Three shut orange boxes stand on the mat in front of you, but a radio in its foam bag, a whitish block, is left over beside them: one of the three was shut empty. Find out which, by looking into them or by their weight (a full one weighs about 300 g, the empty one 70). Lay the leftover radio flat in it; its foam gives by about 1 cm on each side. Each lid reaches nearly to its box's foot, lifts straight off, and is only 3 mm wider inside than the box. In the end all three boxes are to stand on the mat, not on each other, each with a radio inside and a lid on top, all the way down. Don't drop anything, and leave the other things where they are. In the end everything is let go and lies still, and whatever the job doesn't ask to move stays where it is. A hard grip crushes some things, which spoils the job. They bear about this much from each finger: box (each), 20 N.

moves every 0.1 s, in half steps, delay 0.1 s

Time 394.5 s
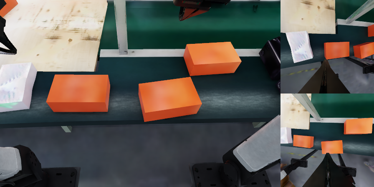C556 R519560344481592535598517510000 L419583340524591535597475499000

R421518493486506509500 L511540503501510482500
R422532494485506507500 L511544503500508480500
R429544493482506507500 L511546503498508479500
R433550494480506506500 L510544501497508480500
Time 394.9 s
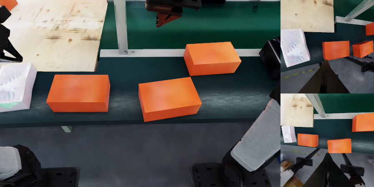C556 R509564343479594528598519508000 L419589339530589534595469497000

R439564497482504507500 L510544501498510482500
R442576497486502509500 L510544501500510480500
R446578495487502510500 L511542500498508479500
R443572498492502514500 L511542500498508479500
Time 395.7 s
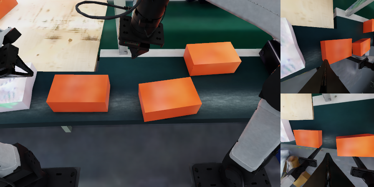C556 R494589341474596514597526504000 L419605340545585528589454495000

R438576501490500516500 L513542496500508477500
R438578501490500516500 L513536496498506479500
R439570502492500514500 L513530496498506479500
R446560501493500513500 L514522497500506483500
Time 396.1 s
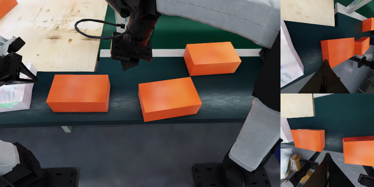C556 R487602341470595509595530502000 L419612340551582525585448494000

R452548501495498511500 L515518496500504483500
R460540498495498511500 L514510494500504486500
R467534496494500509500 L513504493498502487500
R472532495496500507500 L513500493500502489500
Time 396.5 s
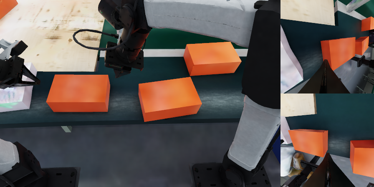C556 R482609341466594507594534502000 L419615341554581525584446493000

R474528495496500504500 L513498493498502490500
R479526493496498504500 L511498491498502490500
R482524493494498503500 L511498491498500490500
R484524493494498503500 L511500491497500492500
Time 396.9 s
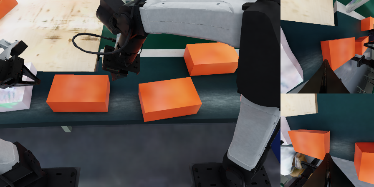C556 R479612342463593507593537502000 L419615341555580525583445491000

R483524492493500502500 L510500490496500493500
R487522490493500502500 L508500491497500494500
R490516490 L506500494
R493512490
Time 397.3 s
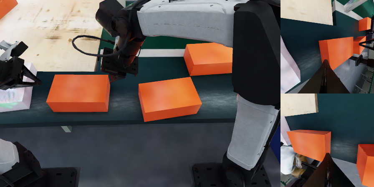C556 R478614342462592506593538501000 L421615340558578524581442492000

R493510490
R496510490
R496510490
R497510492
R497508494
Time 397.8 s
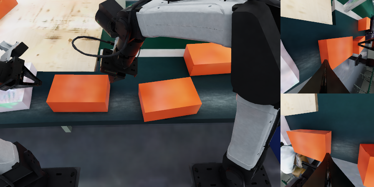C556 R478615341462592505592538501000 L421615340558578524581442492000

R499504496
hold
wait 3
R497528497503500500500 L504528507
R493558493 L510558510504500501500
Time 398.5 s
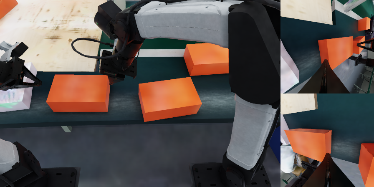C556 R477616340462592504592538500000 L421616340558578524581442492000

R490576493504500501500 L513578515506500503500
R487570499504500501500 L516574515504498501500
R486560506506502500500 L517562517504498501500
R471526516507502504500 L521532515506500500500
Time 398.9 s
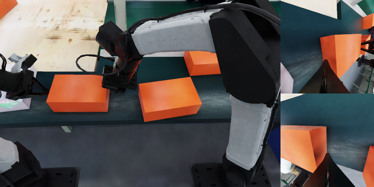C556 R477628337464593501593536500000 L424626338559578523581441493000

R456502522510500507500 L527514512
R454484522511498511500 L533494509504502496500
R452470523512498514500 L533484504503502491500
R459466522510498515500 L528480502503502491500
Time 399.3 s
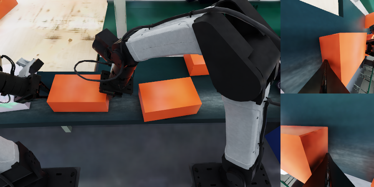C556 R475632337465594501594535501000 L426630338559578523581442492000

R461464520510498515500 L527478501501502490500
R466456515509498514500 L530472495498502487500
R473446510507498513500 L532464492494502486500
R470428510509498514500 L531450494496502487500
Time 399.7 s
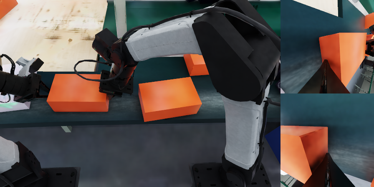C556 R475632337465594501594535500000 L427629338559578523581442492000

R469408512512498517500 L528440497496502487500
R466398515513498518500 L525436502500502489500
R466396515513498518500 L525436502500502489500
R468400513512498517500 L524444501500500489500
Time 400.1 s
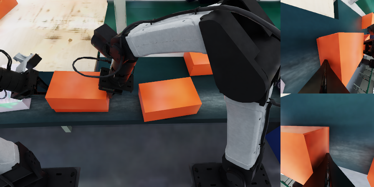C556 R475627336466594501594534500000 L427623338559577523580441492000

R469406512510498515500 L521446501501500490500
R468404510509498517500 L518452501501500490500
R465400510510498518500 L516456504501500490500
R459400511510498518500 L511464503501500490500
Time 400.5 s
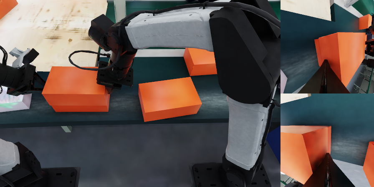C556 R475621337467594500594533499000 L427619338559577523580441492000

R455402509510498518500 L507472501500500489500
R448416511510498515500 L506480497498502487500
R439434511509498514500 L503486494497504489500
R435448512509498514500 L500490494496504487500
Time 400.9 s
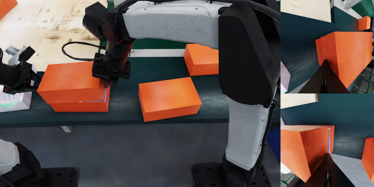C556 R473612337467594501594533500000 L424618338559577524580441493000

R435464512506496514500 L500490494494504489500
R438470509507496515500 L501488496494502489500
R441468509509496517500 L506486497496502490500
R441466509509496520500 L507486496496502490500
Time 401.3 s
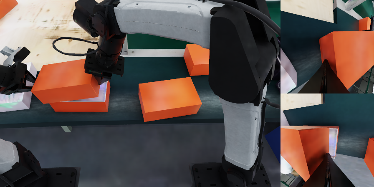C556 R469612337468595501595532500000 L421618339559577524580441494000

R444466512509496520500 L510488496496502490500
R454464513507498518500 L510490498497504492500
R462460513509498517500 L508492500499504496500
R465458513509498517500 L507492501500504497500
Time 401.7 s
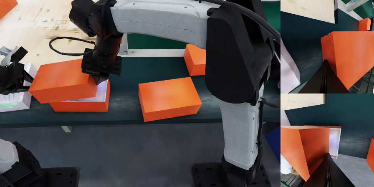C556 R468611337467594501595533500000 L420618339559577525580441494000

R466462512509498517500 L507492501
R466462512509498517500 L507492501
R466464512509498517500 L507492501
R466464512509498517500 L507492501
R466464512509498517500 L507492501
